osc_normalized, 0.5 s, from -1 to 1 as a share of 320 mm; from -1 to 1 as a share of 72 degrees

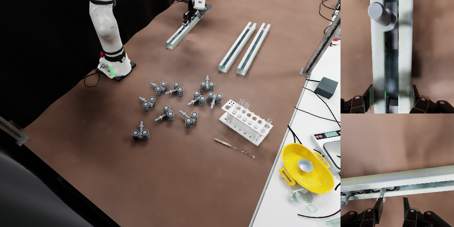R 187 -10 126, -41 4 -91, -12 -99 1, 34. L 138 220 28, 0 1 -100, -100 -1 0, 57. Camera 843 -1145 870, -36 46 -81, 84 54 -7

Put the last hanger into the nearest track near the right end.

[0.341, -0.334, 0.007, -0.081, -0.263, -0.262, 0.15, 0.000, 0.000, 0.000, 0.000, 0.000, 0.000, 0.26]
